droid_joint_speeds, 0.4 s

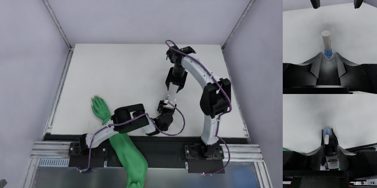R joints 23 114 103 -79 2 42, 317 -149 130, 3 -2 -100, -33 -94 1, 47. L joints -73 139 66 67 -61 -4, 294 -127 17, 98 -21 -6, -21 -98 -5, 45. Camera -176 12 933, 49 2 -87, 2 -100 -1

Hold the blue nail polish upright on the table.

[0.02, 0.02, 0.00, 0.00, -0.02, 0.05, 0.46, 0.00, 0.00, 0.00, 0.00, 0.00, 0.00, 0.47]
